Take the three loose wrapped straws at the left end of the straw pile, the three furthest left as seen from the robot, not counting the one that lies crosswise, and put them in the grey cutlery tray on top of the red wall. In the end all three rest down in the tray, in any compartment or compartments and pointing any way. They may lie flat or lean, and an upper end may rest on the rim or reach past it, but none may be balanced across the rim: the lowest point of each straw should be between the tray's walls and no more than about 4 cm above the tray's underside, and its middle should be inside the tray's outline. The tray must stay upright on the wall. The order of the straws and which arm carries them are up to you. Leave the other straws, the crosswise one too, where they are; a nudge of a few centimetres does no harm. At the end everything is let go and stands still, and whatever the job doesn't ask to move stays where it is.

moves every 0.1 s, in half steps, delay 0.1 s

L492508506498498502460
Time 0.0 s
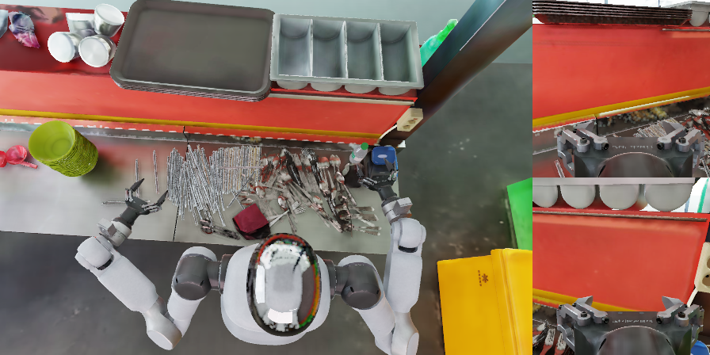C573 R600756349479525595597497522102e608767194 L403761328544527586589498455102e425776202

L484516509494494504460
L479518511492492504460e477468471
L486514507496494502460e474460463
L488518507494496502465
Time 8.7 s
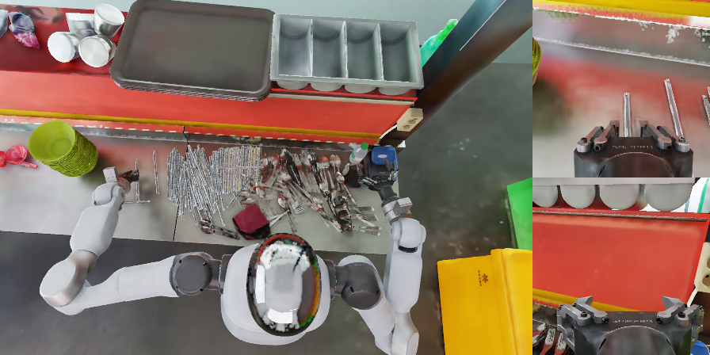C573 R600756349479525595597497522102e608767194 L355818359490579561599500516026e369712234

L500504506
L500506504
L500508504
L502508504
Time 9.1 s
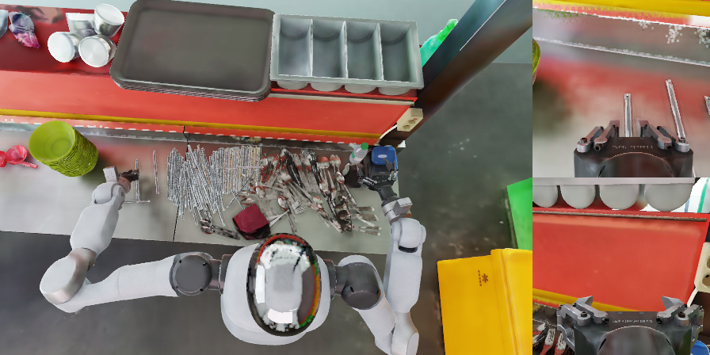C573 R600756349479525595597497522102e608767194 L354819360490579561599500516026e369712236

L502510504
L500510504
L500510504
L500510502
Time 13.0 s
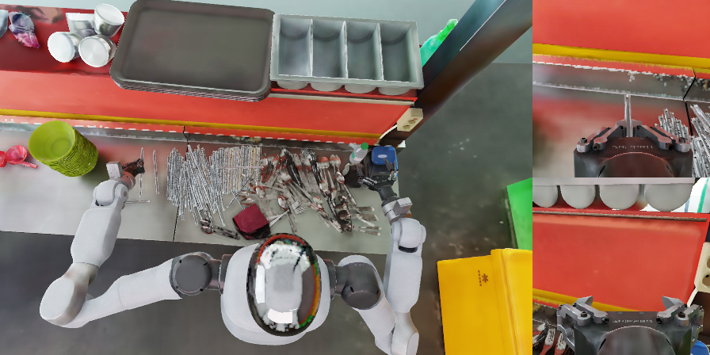C573 R600756349479525595597497522102e608767194 L372794365499569572600497505008e372714223

L558438505512508499493
L574420507514512497493
L586410508516514497493
L584410506516514497493e507492476
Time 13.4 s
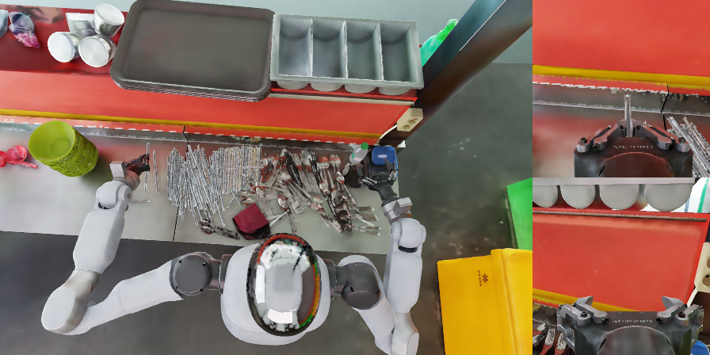C573 R600756349479525595597497522102e608767194 L383782366504563577600495499008e373715219

L584412506516514497493e507490482
L584414506514512497493
L584416504514512495493
L584412506516514495493
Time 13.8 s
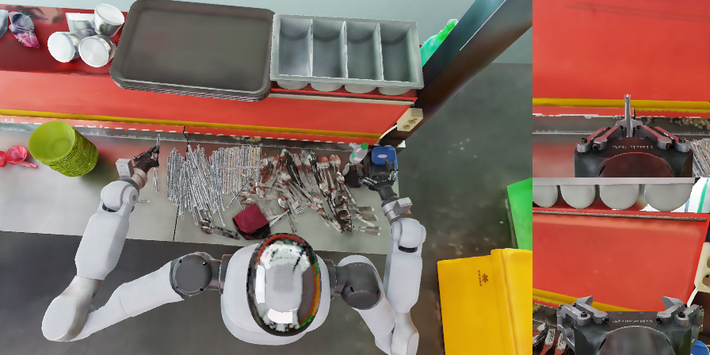C573 R600756349479525595597497522102e608767194 L400764367513554583599492489008e375714215

L582414506516512495493
L582412506514512495493e498490504
L582414504514512495493e496486510
L580414506516512495493
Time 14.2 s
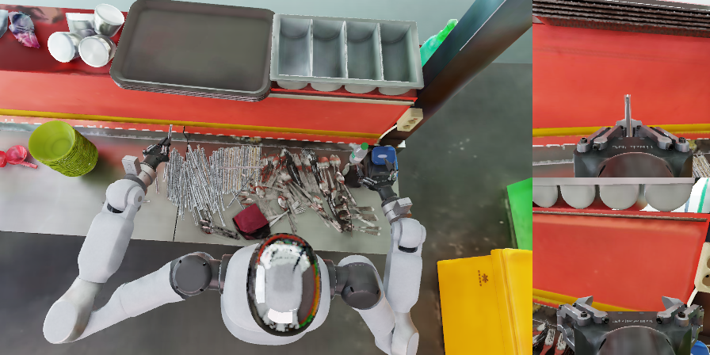C573 R600756349479525595597497522102e608767194 L418744369524543587597489479008e374715216

L582416504514512495493
L582412506514512495493
L582412510514512495493
L582416512512510493493e484488547
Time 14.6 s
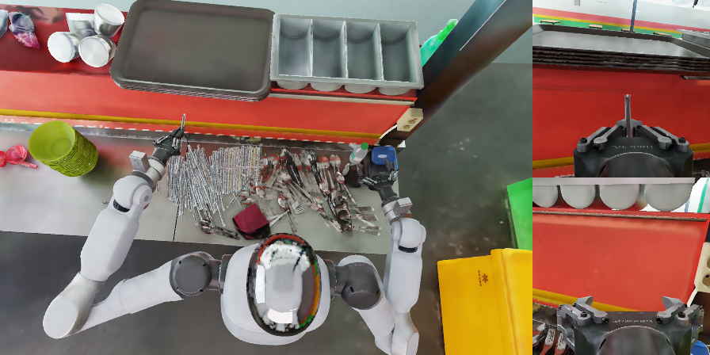C573 R600756349479525595597497522102e608767194 L435727370533533589594487470008e372715223

L579418520510510494493e481482565
L579424526508510496493
L574428535504508496493
L568430541502506496493
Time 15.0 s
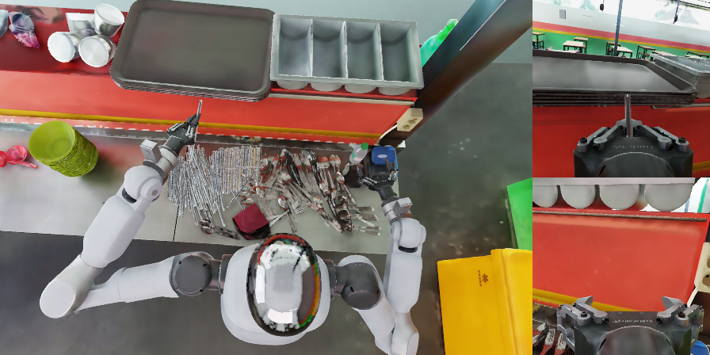C573 R600756349479525595597497522102e608767194 L450713374540527588592485463008e370713236

L564434549
L560438555500502500493
L540458542
L517474531
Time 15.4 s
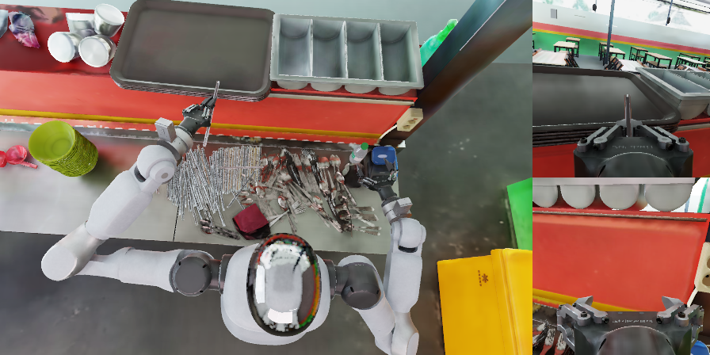C573 R600756349479525595597497522102e608767194 L464701383543527586590484460008e369708258

L509484524498498500493
L513482523
L513482523498500500493
L513484521
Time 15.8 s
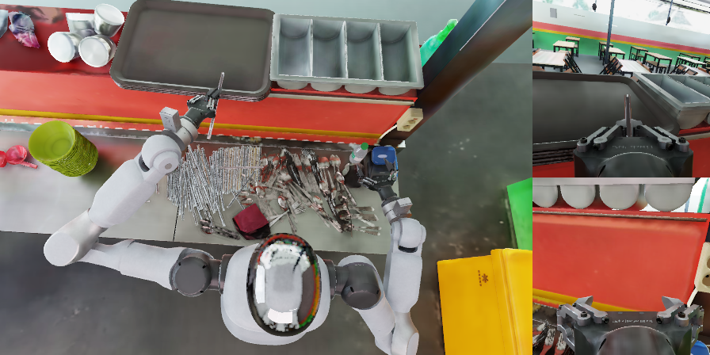C573 R600756349479525595597497522102e608767194 L468698388543528586590483460008e370706266

L511482523
L505488516
L505490516498500502493
L509488520
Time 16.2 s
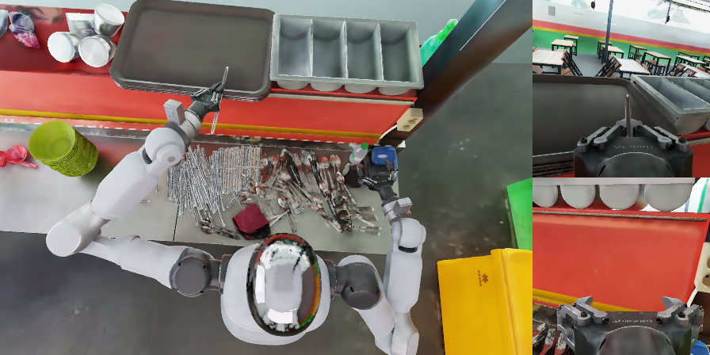C573 R600756349479525595597497522102e608767194 L471696391544528585590483460008e372704272

L511484525498498500493
L509486524496498500493
L511486525
L511486527498500502493e511474525
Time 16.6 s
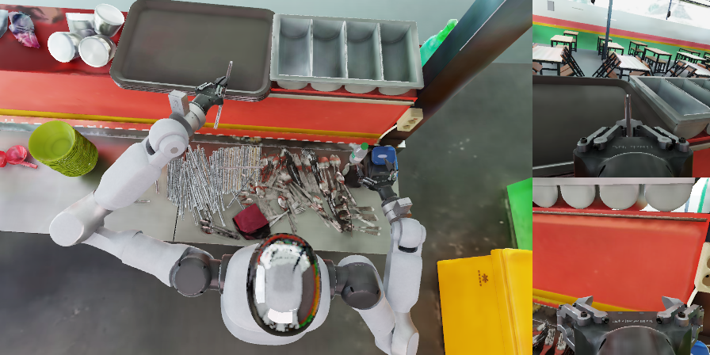C573 R600756349479525595597497522102e608767194 L474694395543531585590482460008e374702279

L511486525e513470523
L503490518
L503492518498498500493
L509490522496498500493
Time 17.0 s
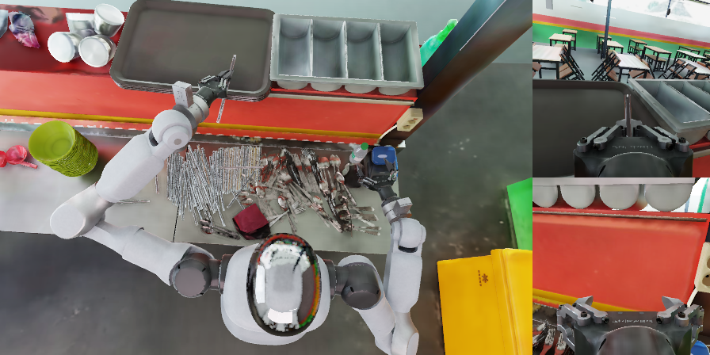C573 R600756349479525595597497522102e608767194 L477691399544532584590483460008e376698283

L511488525
L509488526496498502493
L509490526e515466519
L511486527e515462515
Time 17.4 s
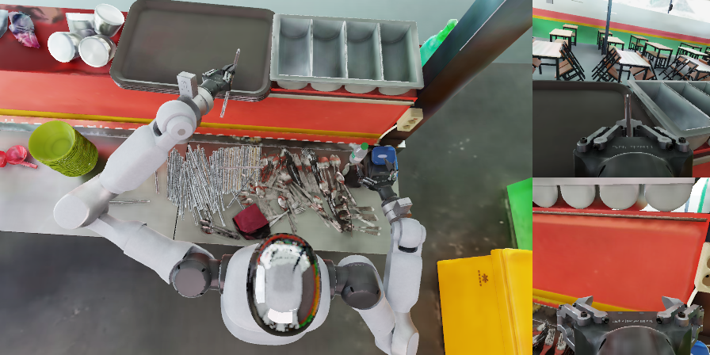C573 R600756349479525595597497522102e608767194 L480690403543534583590482461008e379695288

L507488526496498502493
L505492518
L503490520
L507492522
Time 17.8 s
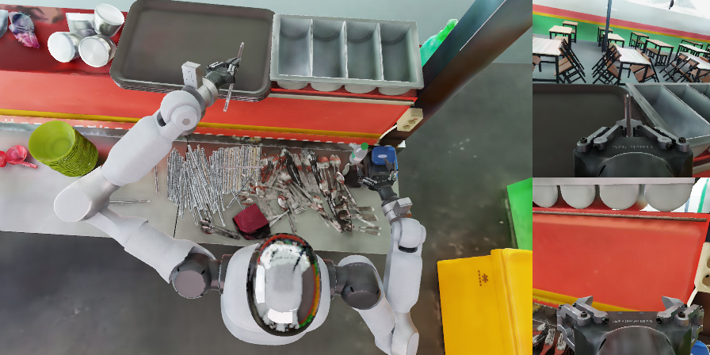C573 R600756349479525595597497522102e608767194 L483687407543536583590482461008e383688292

L513490525496500500493e517466513
L511492527e520460511
L507486528498498502493
L509490526
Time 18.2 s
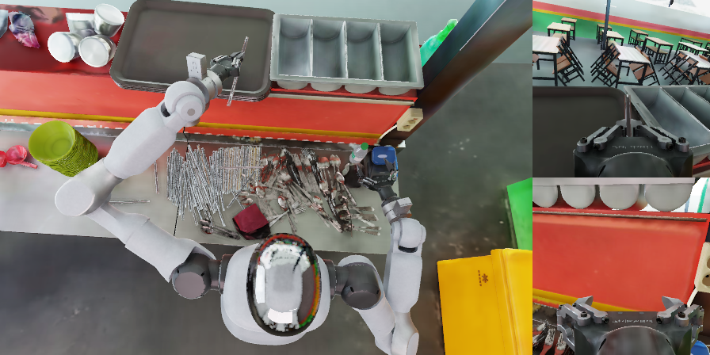C573 R600756349479525595597497522102e608768194 L486686411543538582590481461008e386684295

L509488524498498502493
L503492518
L503494516e514468501
L505494516498498500493e514464499
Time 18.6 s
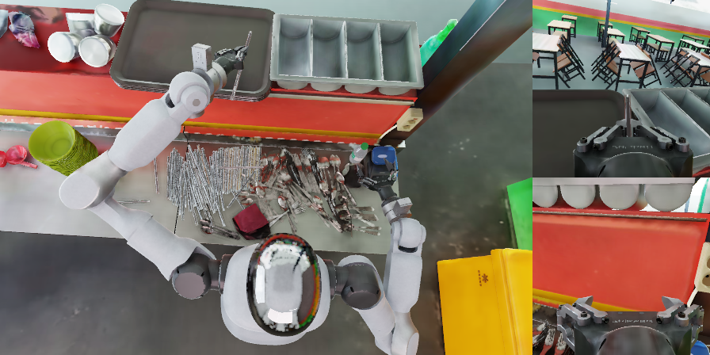C573 R600756349479525595597497522102e608768194 L489684415543539581590482461008e389680298

L505494516
L503492516
L505494514
L505496512498498500493e514472501
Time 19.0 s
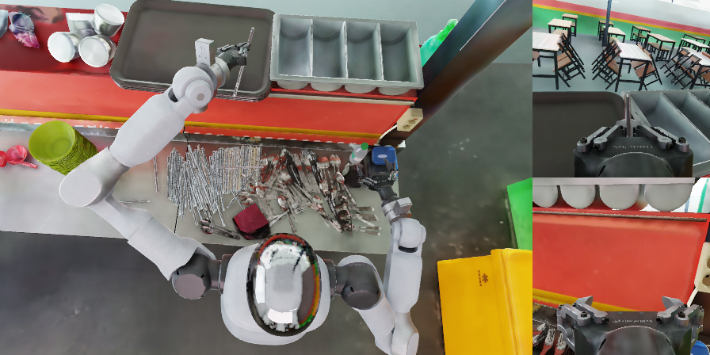C573 R600756349479525595597497522102e608768194 L491683417542540581591481462008e392675298

L503498512e514468497
L499492512
L500496510
L504496510
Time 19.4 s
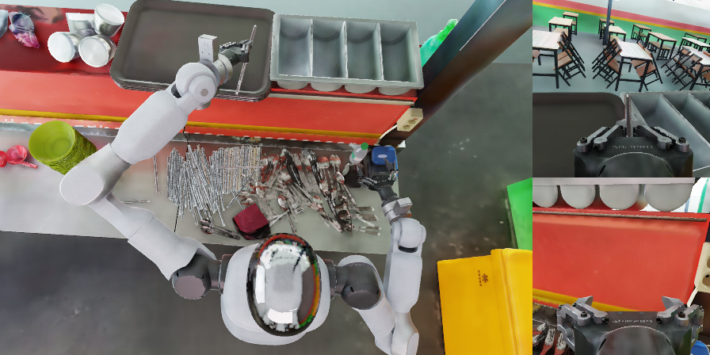C573 R600756349479525595597497522102e608768194 L492683419542541581591481463008e395671299

L504496510498500502493e514476499
L504496510e514472497
L498492510
L500496510
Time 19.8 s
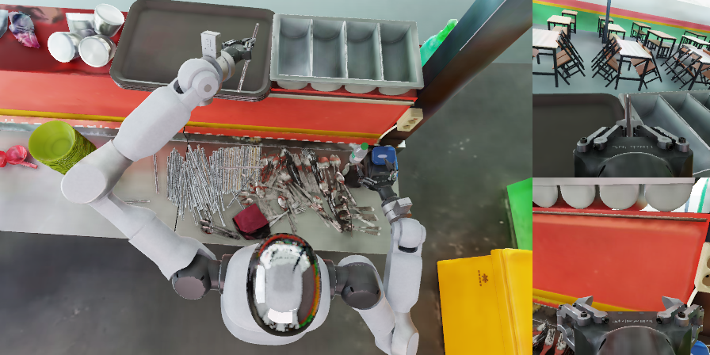C573 R600756349479525595597497522102e608768194 L494682420542542580591481462008e397668299

L502496510
L504496510e514476497
L502496510e514474495
L498494508
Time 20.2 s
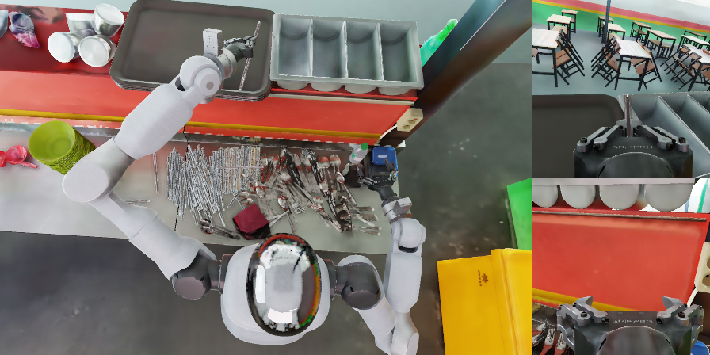C573 R600756349479525595597497522102e608768194 L495682421542542580591481462008e398666299

L496496506
L498498504
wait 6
L510498506498498500493
L519498513
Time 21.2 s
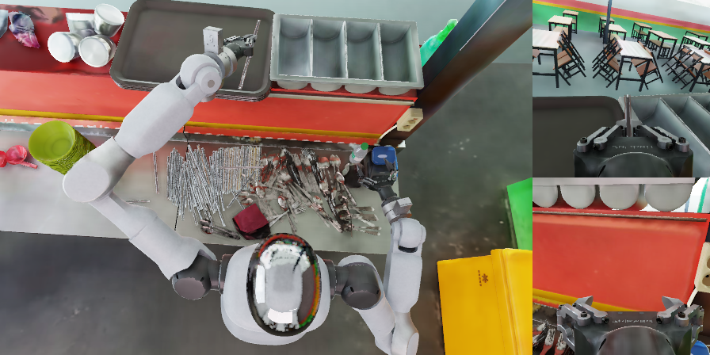C573 R600756349479525595597497522102e608768194 L495682423541542581591481463008e400664299

L523498517
L515500515
L517498515500498500493e526476505
L521498515e532472505
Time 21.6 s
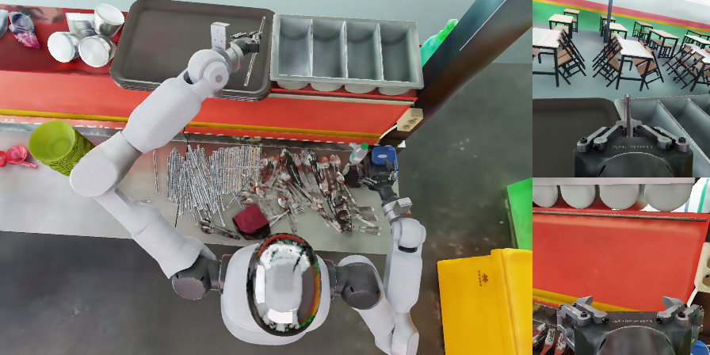C573 R600756349479525595597497522102e608768194 L499681425541543581591481464008e404662302

L521498517500496502493
L519498519
L521498519
L521500519
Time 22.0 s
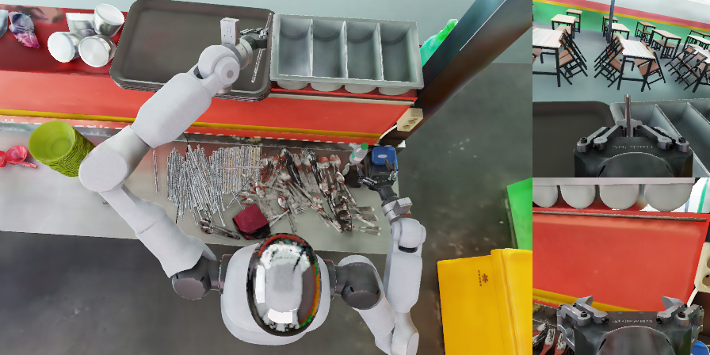C573 R600756349479525595597497522102e608768194 L505681429539543581592482465008e411658304

L521498517500498500493
L523498515
L523498517498498500493
L521498519
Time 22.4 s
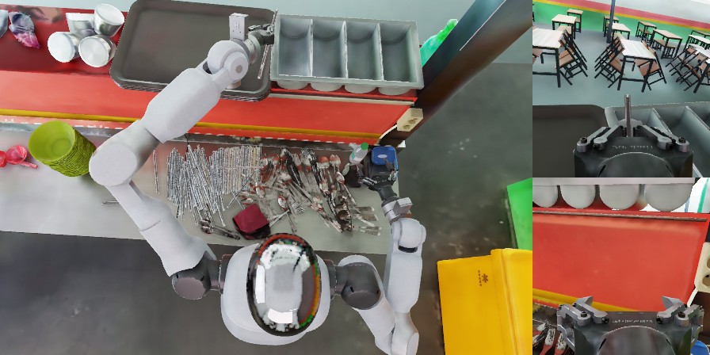C573 R600756349479525595597497522102e608768194 L509680432539543581592482466008e416657306

L521498519500496500493
L521498517
L525500515
L521498517
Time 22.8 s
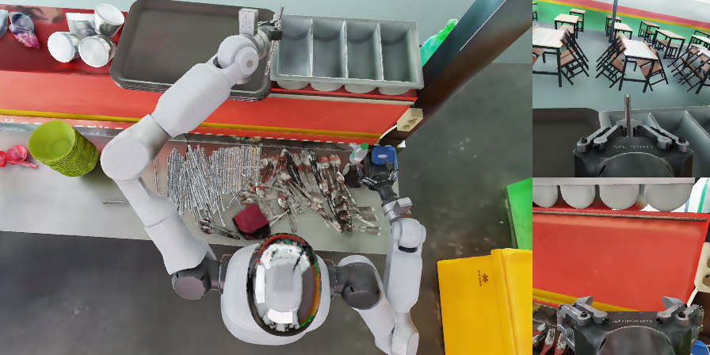C573 R600756349479525595597497522102e608768194 L514680435537543582593482468008e422656310

L521500519498498502493
L523502517
L523502517
L521504517500496500493
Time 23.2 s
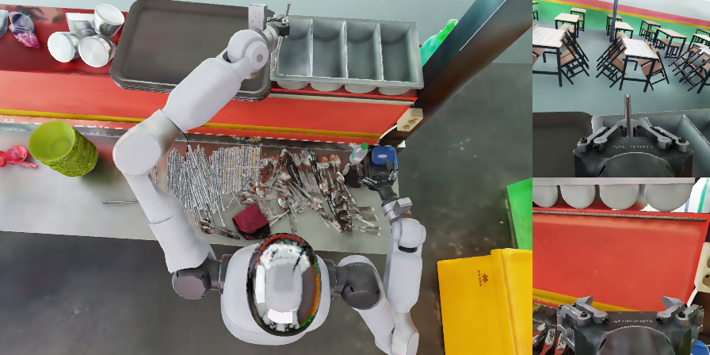C573 R600756349479525595597497522102e608768194 L520680439536544582593482469008e429656313

L523502517
L525502517
L519502517498498500493
L517512513498498502493
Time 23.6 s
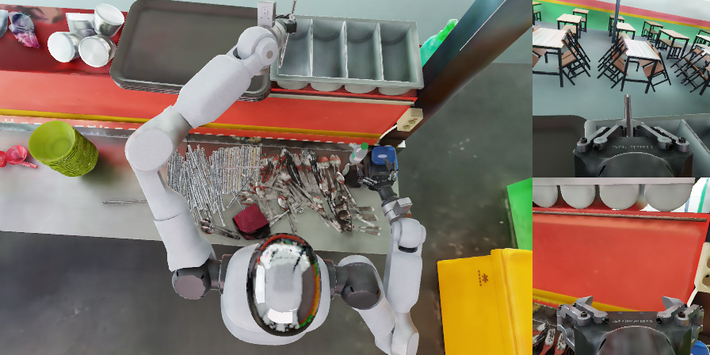C573 R600756349479525595597497522102e608768194 L525680442535545583594482470008e434656315

L516518511498498504493e519518519
L514526511e517522521
L518526511498500504493
L516524511
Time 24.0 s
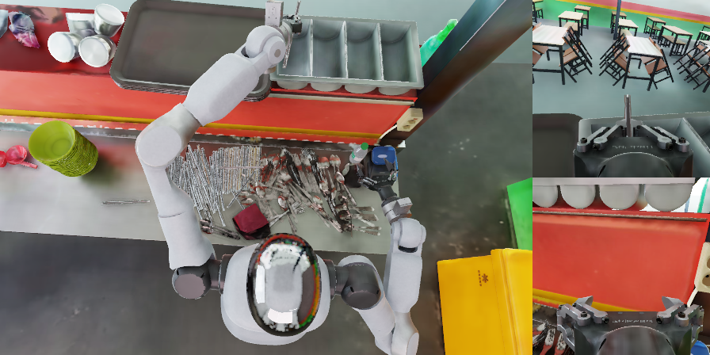C573 R600756349479525595597497522102e608768194 L528684444533546582594484471008e439659318

L514524511498498504493
L510522508
L508526504498500504493
L500530502498500506493
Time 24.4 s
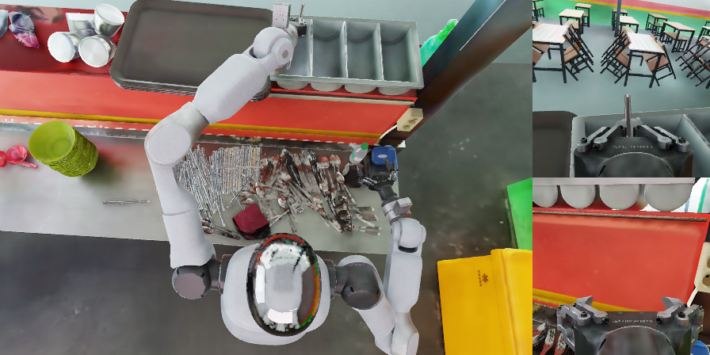C573 R600756349479525595597497522102e608768194 L531688445532548582595486472008e442660320

L500534500498500506493
L502534498500500506493e499518512
L504536498e499520512
L506536496498500504493
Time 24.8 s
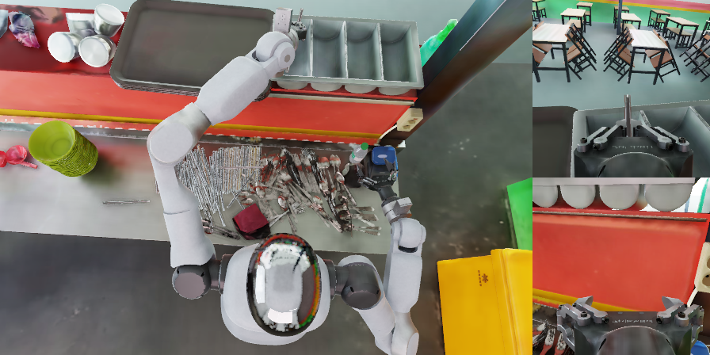C573 R600756349479525595597497522102e608768194 L531694446530549582595489472008e443662321

L502530498
L502522498498500504493
L500522498
L502522498498500504493
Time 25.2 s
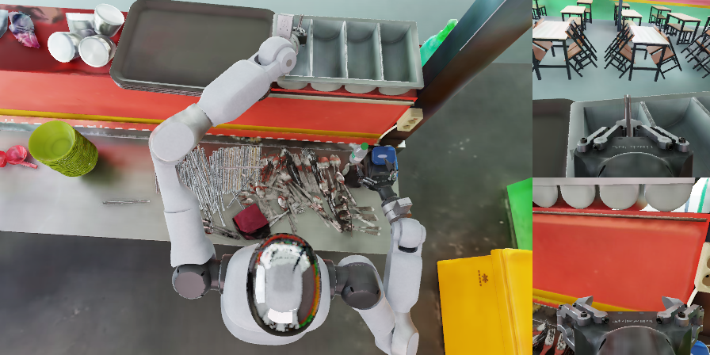C573 R600756349479525595597497522102e608768194 L531698445529550582596491472008e443663322

L500524498
L502522498
L500520498500500504493
L498520498
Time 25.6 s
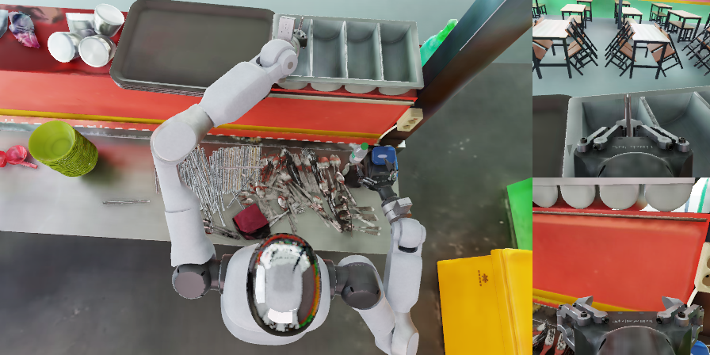C573 R600756349479525595597497522102e608768194 L531701445528551581596492472008e444664323

L502518498
L502518498498500502493
L500516498
L500514498498500504493
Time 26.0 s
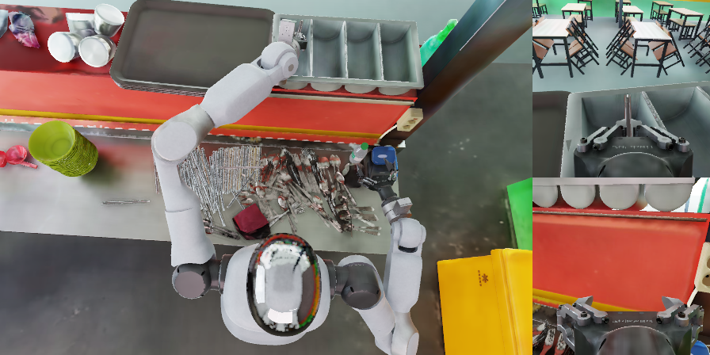C573 R600756349479525595597497522102e608768194 L532704445527552581596493472008e444664323

L498514498
L500516498
L498516500
L498516500
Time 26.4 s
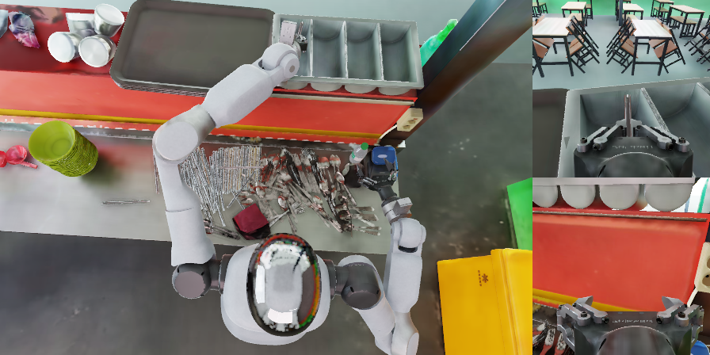C573 R600756349479525595597497522102e608768194 L532706445526553581596494472008e444665323

L498514500500500504493
L500514498
L502516496
L500512498
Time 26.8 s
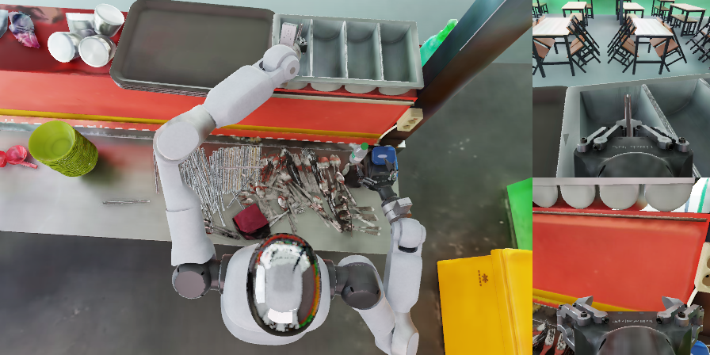C573 R600756349479525595597497522102e608768194 L532708445526553581596495473008e445665323

L500510498
L498506500
L498506500
L498504500
L500504498
hold
L500502500498500500518
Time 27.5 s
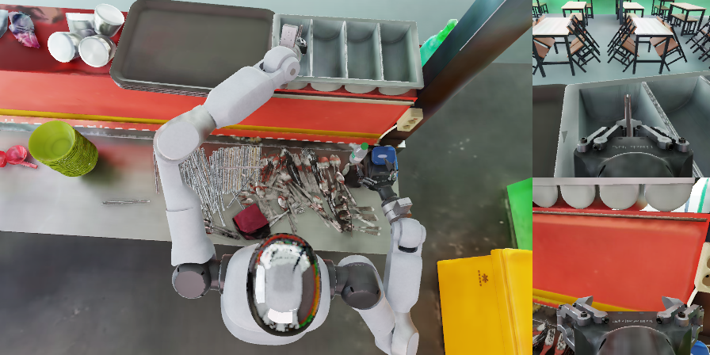C573 R600756349479525595597497522102e608768194 L532709445526553581596496472008e444666324

L498500500500500500518
L500498502500500500515
L502500498500500500505
hold
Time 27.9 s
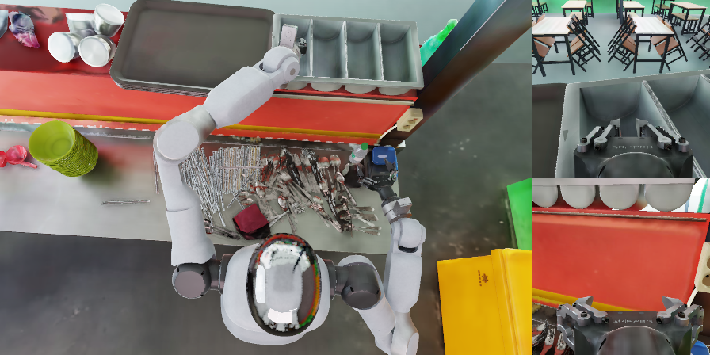C573 R600756349479525595597497522102e608768194 L531709445525553581596496473024e444666324

hold
hold
L497470488504502496500
L493440478506504490500
L482412461511506486500
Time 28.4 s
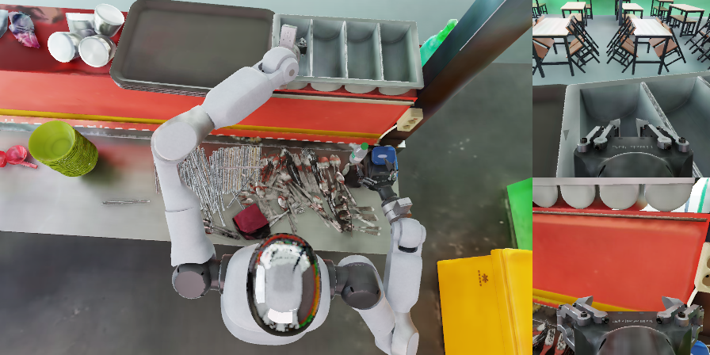C573 R600756349479525595597497522102e608768194 L531705443527552581596494472025e442664322

L476406447513508485500
L480442453508506490500
L487480467504504496500
L487502475
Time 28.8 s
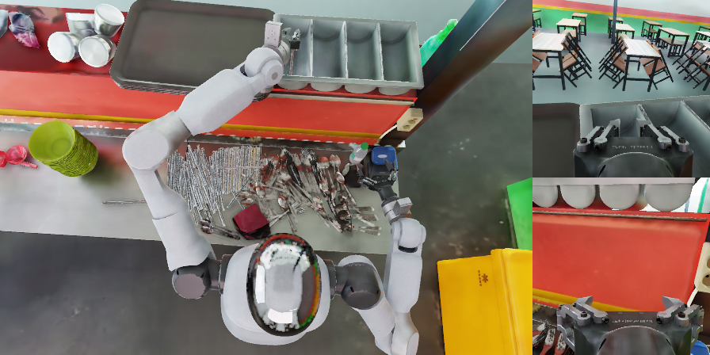C573 R600756349479525595597497522102e608768194 L526690436534543584594488468025e429660316

L479494479504502498500
L481492479
L483496477502502498500
L483492477502502498500
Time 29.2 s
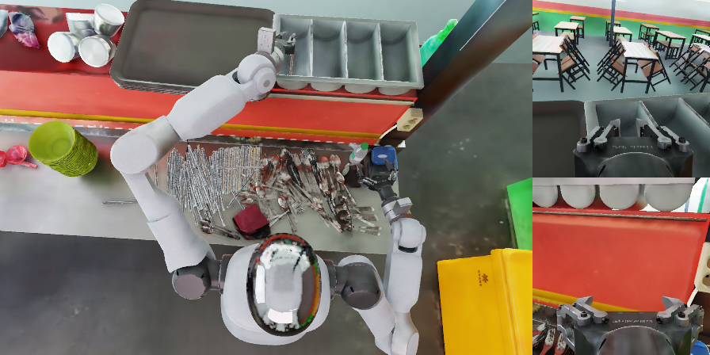C573 R600756349479525595597497522102e608768194 L522689431536541584593487466025e422660313

L487496485
L487498485502500498500
L483502481
L477502479502500500500
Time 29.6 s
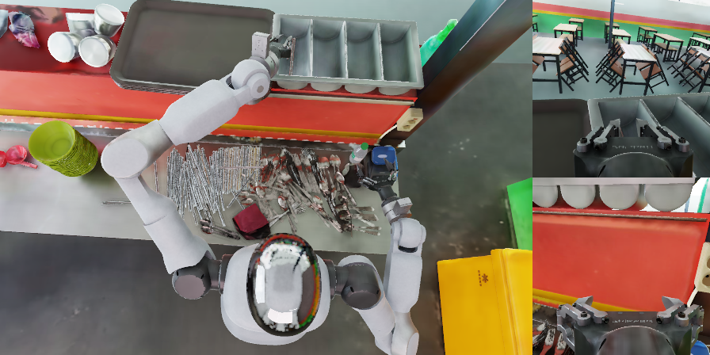C573 R600756349479525595597497522102e608768194 L519689428536539584593486466025e417661311

L481504479504502500500
L479506479
L479508479
L479504479502502498500
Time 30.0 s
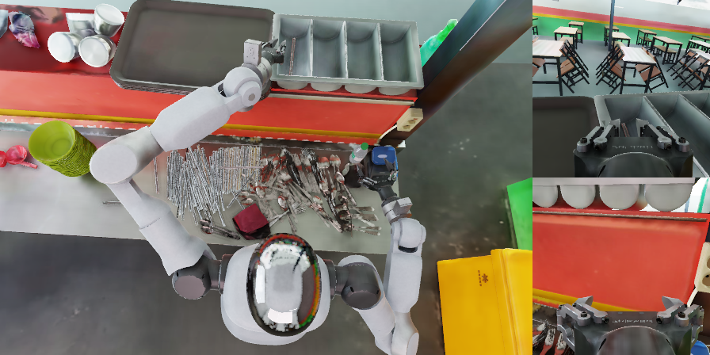C573 R600756349479525595597497522102e608768194 L515689424537538585593487465025e412662308

L483504485
L485506485
L483502481
L477502481502500500500
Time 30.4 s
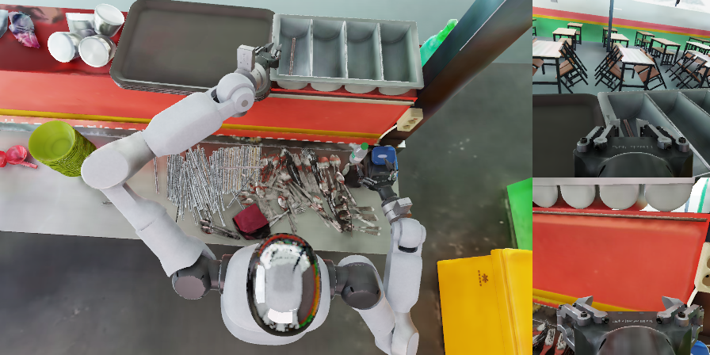C573 R600756349479525595597497522102e608768194 L511689421538537585592486465025e407663305

L477506481
L479508479502502500500
L479504479
L479504479502502498500
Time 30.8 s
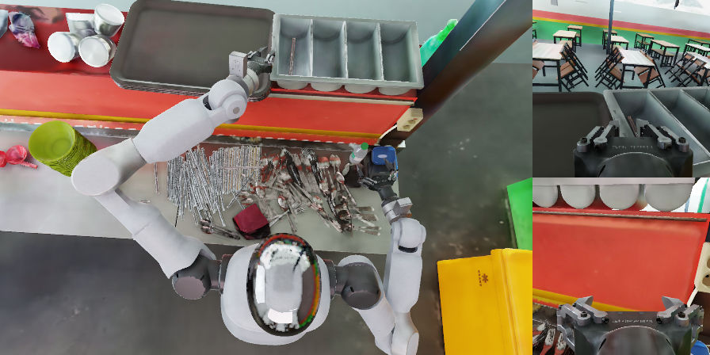C573 R600756349479525595597497522102e608768194 L507690417539536585592486464025e402665302

L487504485
L485506485
L483504481502500500500
L477504479
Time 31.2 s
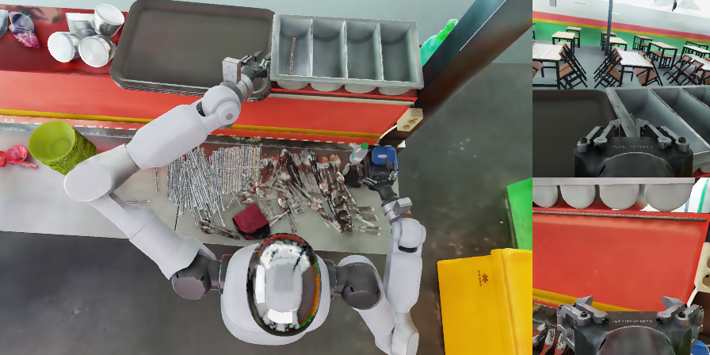C573 R600756349479525595597497522102e608768194 L502690413539534585592486463025e397667298

L479506479502502500500
L479504479
L477506479502502498500
L479506479
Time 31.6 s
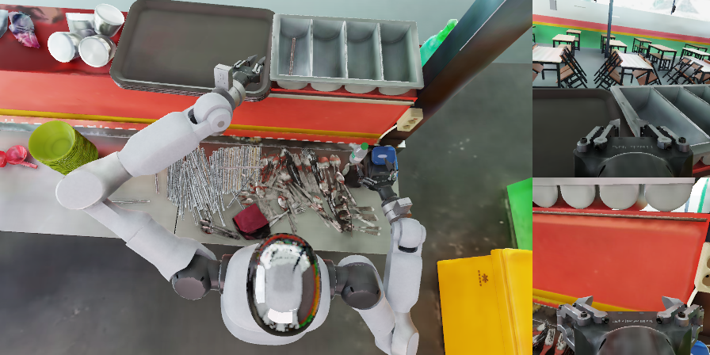C573 R600756349479525595597497522102e608768194 L498691410540533586592486462025e393669295

L485506485
L487504483
L483504481502500500500
L479504481
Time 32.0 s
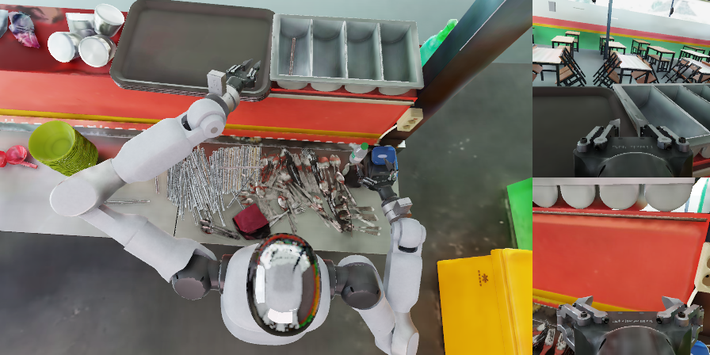C573 R600756349479525595597497522102e608768194 L495691407541531586591485462025e388672291

L479506479502502498500
L477506479
L479508479
L481504479502502500500
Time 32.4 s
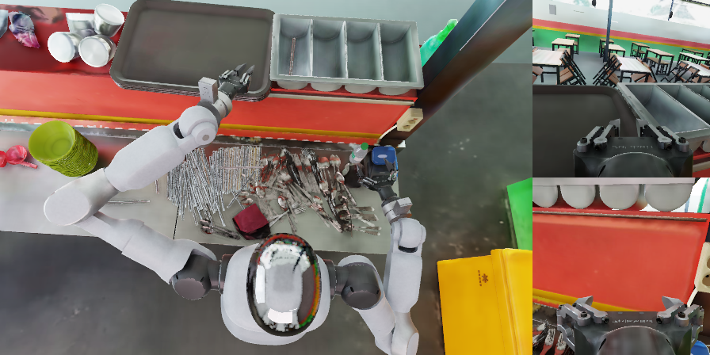C573 R600756349479525595597497522102e608768194 L490692403541530586591485461025e384676287

L485504485
L485508485
L483506481
L479506479502500500500
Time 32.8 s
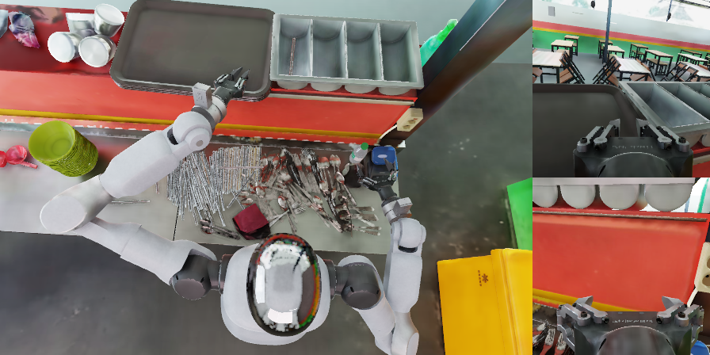C573 R600756349479525595597497522102e608768194 L486692400542529586591485461025e381680283

L481508479
L481508479502502498500
L479506481
L477508481
